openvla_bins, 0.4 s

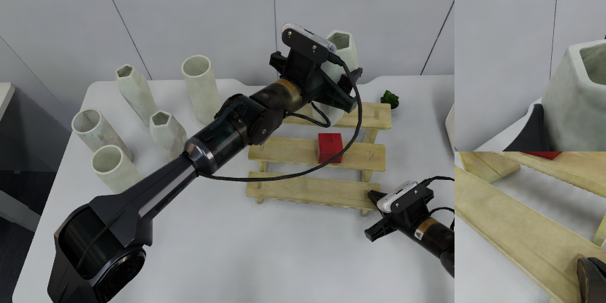R 327 101 817, -38 -37 85, 84 -53 14, 0. L 190 -151 637, 71 -48 51, 70 56 -45, 71. Camera 862, -14 -50 -86

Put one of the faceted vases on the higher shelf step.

128 128 128 128 128 128 0 155 115 133 130 130 132 77
